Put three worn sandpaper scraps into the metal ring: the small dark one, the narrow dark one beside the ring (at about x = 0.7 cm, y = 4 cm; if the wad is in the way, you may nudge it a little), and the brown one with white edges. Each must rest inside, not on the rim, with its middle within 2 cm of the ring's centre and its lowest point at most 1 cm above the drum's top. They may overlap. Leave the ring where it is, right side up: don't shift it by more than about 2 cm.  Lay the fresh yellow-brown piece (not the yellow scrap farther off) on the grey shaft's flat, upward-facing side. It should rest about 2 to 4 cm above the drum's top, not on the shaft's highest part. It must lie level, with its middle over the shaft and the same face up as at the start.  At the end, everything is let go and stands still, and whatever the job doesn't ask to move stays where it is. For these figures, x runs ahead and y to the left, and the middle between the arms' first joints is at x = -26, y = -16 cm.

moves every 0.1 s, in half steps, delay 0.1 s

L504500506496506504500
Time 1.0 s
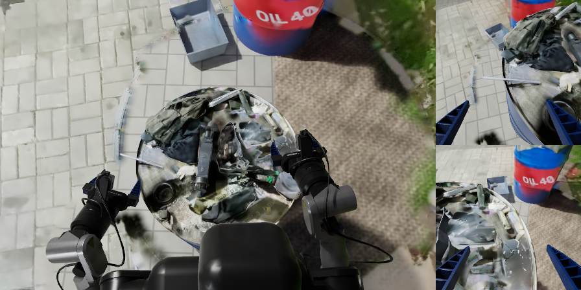C571 R550768344484559579598501519102e575760237 L418771315520558579597499476102e424760208

L507502515493510508500
L515502533485524517486e402472548
L525504544476534524486e369452580
L528502552474542530480
L530502556474544530486
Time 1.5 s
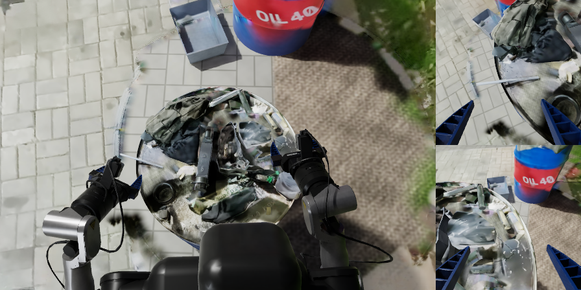C571 R550768344484559579598501519102e575760237 L422773322525572565590507457086e406753221

L530500558474544530480e411404639
L530500558471544532487e423378640
L524504556471544534481
L524502558471544532487
L526500558471542532480e525380640
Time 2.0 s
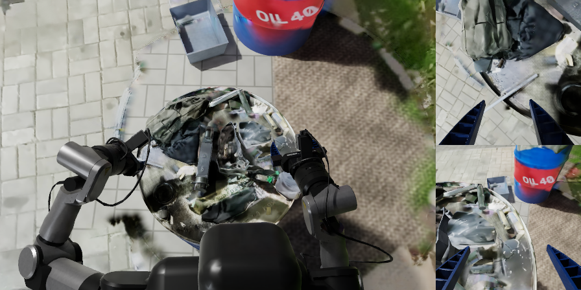C571 R550768344484559579598501519102e575760237 L429775335522592532563512423055e391730256

L521498560471540532486
L520496558474538530482
L524496554476536528488
L517496539484526521490
L508494527491516513500
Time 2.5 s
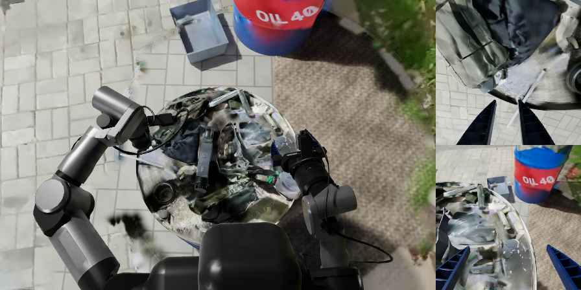C571 R550768344484559579598501519102e575760237 L435776348505600504529502404028e406706286

L501498512495506508500
L502498504
hold
hold
hold
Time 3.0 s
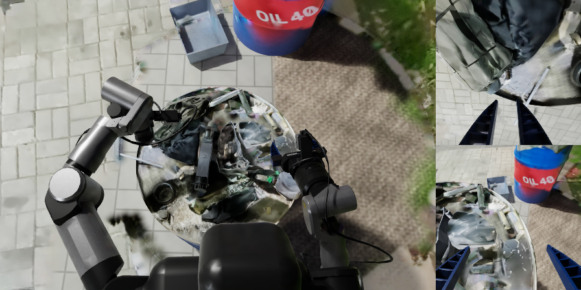C571 R550768344484559579598501519102e575760237 L436775351500600500525500403024e412703290

L500508498502500500500
L500516498504500500500
L494542494510500503500
L493562491516500505500e466504479
L493572489508502503500e483506489
L492568495
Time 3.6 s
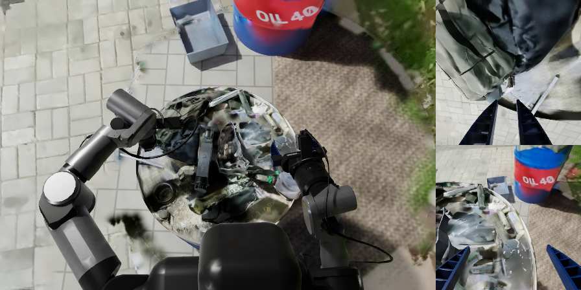C571 R550768344484559579598501519102e575760237 L436784350498600509525509404024e408704288

L498548502
L498534498
L498516500
L498508498
L500504498
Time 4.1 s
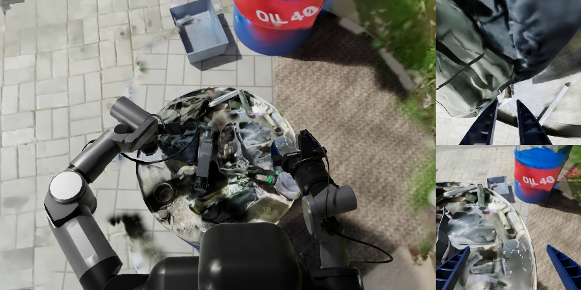C571 R550768344484559579598501519102e575760237 L436793351498600509524509403024e409707288

hold
hold
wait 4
L500512500
L498522502
L498528502
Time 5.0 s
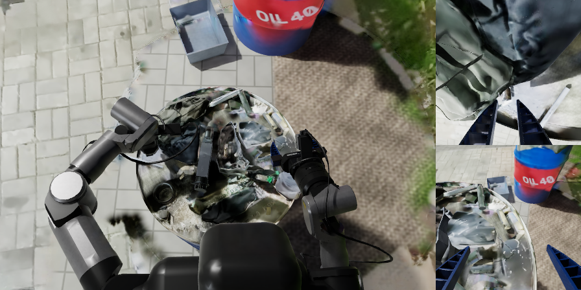C571 R550768344484559579598501519102e575760237 L436794351498600509524509403024e409708288

L498528502
L500522500
L498516500
L500510502
L500508502
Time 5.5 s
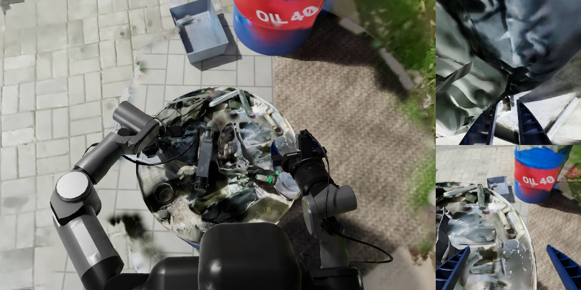C571 R550768344484559579598501519102e575760237 L435800351498600509524509403024e411711288

L500504500500500500495e504492504
L500502500500500500495e504490504
L500500500500500500490
L500500500500500500490
L498500500500500500492
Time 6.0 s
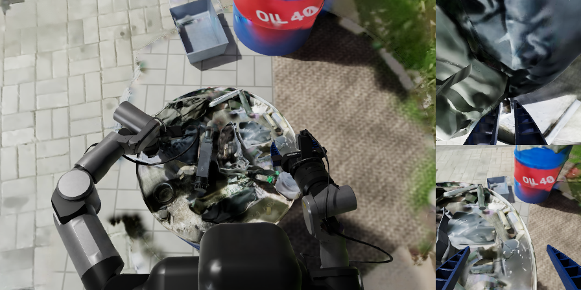C571 R550768344484559579598501519102e575760237 L436800351498600509524509403015e411710289

L498500500500500500494
L498500500500500500495
L498500500500500500495
L498500500500500500495
L498500500500500500505
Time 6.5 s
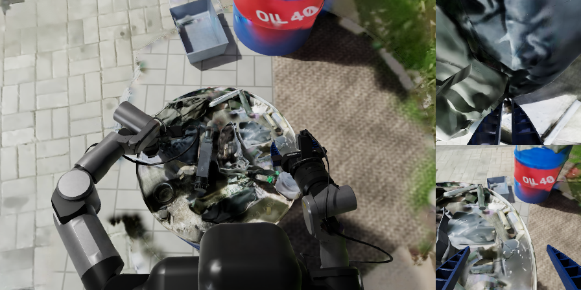C571 R550768344484559579598501519102e575760237 L436800351499600509524509403011e411710289

hold
hold
hold
hold
hold
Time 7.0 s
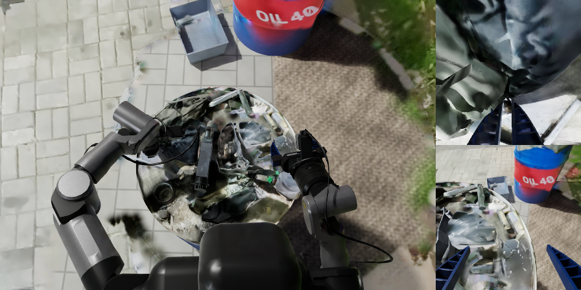C571 R550768344484559579598501519102e575760237 L436800351499600509524509403011e411710288

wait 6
L500486498
L502474498
L506452494500504500500
L511438487500510500500
L517446463498516498500
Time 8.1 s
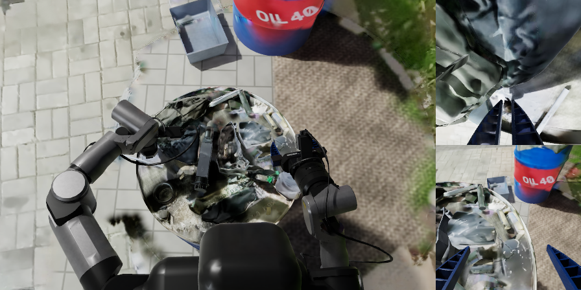C571 R550768344484559579598501519102e575760237 L435795349498600507522508403011e408707287

L523460440496520498500
L529478410496522500500
L533490390496524500500
L531500380494526500500
L529500384494524500500
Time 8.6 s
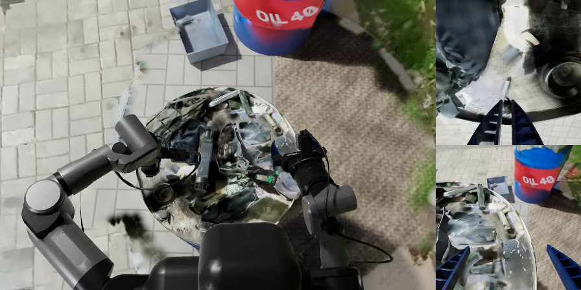C571 R550768344484559579598501519102e575760237 L442788327500600504503504400011e399700281

L525504408496520500500e481482482
L520508429496518500500e491486491
L511508463498514500500
L509512485500510500500
L504508496
